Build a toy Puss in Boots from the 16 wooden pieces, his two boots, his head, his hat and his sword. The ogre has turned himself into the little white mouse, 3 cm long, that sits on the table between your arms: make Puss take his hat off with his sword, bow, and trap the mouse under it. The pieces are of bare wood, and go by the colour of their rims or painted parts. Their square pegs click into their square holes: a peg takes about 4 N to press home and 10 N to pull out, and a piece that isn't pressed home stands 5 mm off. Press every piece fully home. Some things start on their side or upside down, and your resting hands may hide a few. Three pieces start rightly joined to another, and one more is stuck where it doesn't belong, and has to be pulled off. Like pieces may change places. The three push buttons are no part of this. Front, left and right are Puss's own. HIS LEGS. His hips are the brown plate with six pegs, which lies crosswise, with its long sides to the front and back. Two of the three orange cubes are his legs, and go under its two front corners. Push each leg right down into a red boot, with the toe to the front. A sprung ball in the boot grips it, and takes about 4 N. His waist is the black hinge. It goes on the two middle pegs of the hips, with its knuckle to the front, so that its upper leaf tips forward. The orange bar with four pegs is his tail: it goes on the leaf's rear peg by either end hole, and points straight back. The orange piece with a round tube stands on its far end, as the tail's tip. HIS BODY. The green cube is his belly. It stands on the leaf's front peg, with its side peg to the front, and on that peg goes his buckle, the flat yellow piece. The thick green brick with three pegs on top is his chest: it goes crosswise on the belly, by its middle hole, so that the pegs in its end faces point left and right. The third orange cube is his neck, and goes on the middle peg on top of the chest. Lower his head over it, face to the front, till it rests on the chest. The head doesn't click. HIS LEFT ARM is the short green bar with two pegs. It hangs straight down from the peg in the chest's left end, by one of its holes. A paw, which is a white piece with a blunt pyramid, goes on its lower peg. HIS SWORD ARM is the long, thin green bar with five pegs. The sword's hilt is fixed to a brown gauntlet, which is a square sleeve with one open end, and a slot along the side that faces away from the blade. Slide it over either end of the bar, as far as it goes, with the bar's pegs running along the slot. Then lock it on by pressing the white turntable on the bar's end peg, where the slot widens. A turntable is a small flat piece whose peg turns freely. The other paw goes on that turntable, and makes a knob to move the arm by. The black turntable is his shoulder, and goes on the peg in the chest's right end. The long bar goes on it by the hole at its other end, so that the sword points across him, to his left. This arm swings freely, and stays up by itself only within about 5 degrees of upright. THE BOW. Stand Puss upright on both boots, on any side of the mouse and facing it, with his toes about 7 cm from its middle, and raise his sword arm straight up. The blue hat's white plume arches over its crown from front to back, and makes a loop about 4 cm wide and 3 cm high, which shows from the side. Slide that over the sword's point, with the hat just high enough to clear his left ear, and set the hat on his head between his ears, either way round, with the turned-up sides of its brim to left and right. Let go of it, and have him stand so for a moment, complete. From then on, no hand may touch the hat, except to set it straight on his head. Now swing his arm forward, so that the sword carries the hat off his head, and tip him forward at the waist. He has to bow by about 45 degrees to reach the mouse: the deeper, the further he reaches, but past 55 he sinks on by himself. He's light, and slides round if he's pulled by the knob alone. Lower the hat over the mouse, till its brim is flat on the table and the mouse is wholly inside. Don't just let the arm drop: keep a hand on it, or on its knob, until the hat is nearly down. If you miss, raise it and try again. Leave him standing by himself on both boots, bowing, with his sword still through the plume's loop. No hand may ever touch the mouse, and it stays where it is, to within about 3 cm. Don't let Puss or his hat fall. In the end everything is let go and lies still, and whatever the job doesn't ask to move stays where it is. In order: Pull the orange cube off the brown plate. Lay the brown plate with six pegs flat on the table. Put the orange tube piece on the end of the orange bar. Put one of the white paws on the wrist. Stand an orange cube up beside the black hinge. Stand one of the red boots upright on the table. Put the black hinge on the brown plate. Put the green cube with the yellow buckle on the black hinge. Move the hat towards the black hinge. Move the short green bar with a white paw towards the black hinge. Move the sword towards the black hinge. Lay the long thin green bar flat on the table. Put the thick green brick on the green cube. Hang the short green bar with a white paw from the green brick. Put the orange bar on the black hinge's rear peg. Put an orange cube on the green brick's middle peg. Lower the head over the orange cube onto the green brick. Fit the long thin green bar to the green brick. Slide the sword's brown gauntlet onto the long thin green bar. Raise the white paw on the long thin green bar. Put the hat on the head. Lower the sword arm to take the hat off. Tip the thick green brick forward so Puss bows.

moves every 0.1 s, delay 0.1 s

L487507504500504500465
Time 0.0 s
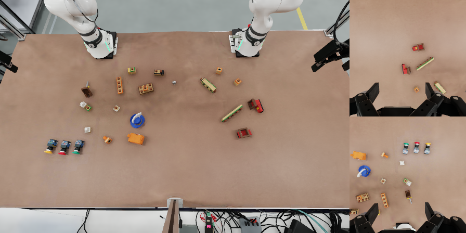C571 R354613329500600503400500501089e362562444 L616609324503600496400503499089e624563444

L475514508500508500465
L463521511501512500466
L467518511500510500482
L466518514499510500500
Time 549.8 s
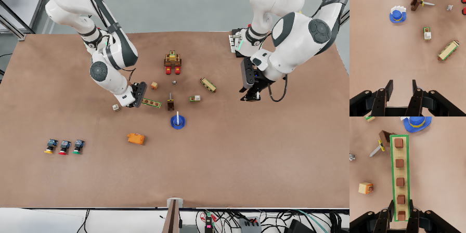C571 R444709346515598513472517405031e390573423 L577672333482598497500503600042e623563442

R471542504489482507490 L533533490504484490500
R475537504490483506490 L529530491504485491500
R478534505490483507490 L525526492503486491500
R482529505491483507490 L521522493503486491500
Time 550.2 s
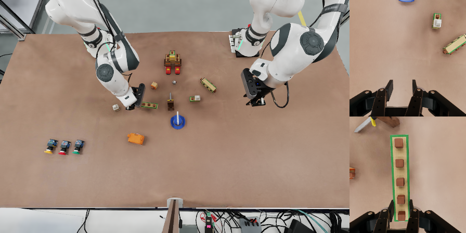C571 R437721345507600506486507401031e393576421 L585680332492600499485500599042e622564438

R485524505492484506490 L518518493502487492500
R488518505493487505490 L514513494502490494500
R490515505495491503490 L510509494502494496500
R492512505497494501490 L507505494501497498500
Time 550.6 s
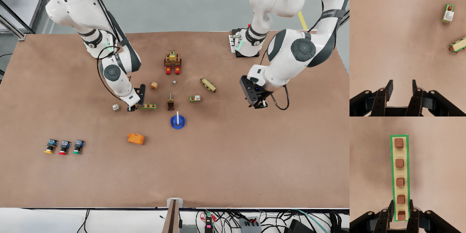C571 R434727345500600501497501400031e396578419 L589684331499600499474500597042e620564436

R494510506498496500490 L505503494
R494507506498496500490 L505502493
R496507506498497499490 L505502494
R496507506498497499490 L505503494
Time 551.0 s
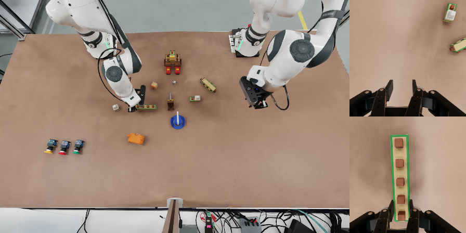C571 R433730345499600500499500400031e398580418 L589684331499600499474500596042e620565435

R497507507499497499490 L504503494
R497507507499497499490 L502503496
R498506507 L499502498
R499505507
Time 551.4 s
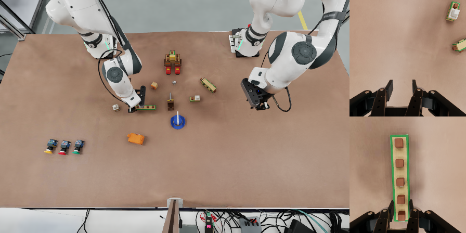C571 R433732345499600500499500400031e399581417 L590685329500600500472500596042e620565434

R500504507 L498499501
R500502507 L500498502
R500502507 L501498502
R500502507 L502498502
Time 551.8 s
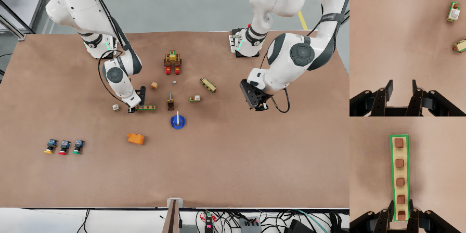C571 R433732345499600499500499400031e399581417 L590685329500600500473500596042e619565433

R500502507 L501499502
R499502507 L500499502
R498501507 L500499502
R498500505 L500499502
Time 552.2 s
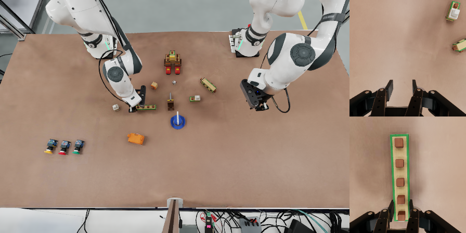C571 R433733346500600498501498400032e399581417 L590685329500600500473500596042e619565433

R498498504 L500499502
R499497503 L500499502
R499497503 L500499502
R499497503 L500499502
